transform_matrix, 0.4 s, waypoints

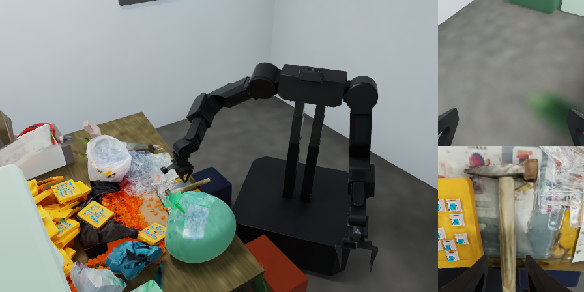R 347 -505 78, -1 0 -100, -64 -77 1, 35. L 609 279 78, 83 9 -55, 1 -99 -15, 99. Base. Camera 1624 100 1222, -78 -26 -56, -32 95 0
right matrix: 0.768 -0.640 -0.005 0.347 -0.640 -0.768 -0.004 -0.505 -0.002 0.006 -1.000 0.078; gripper: 0.035
left matrix: 0.555 0.007 0.832 0.609 -0.123 -0.988 0.090 0.279 0.823 -0.152 -0.548 0.078; gripper: 0.099
base: 0.000 0.000 0.000

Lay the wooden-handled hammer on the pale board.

right matrix: 0.768 -0.640 -0.005 0.346 -0.640 -0.768 -0.004 -0.503 -0.002 0.006 -1.000 0.066
left matrix: 0.556 0.008 0.831 0.609 -0.122 -0.988 0.091 0.280 0.822 -0.152 -0.549 0.077
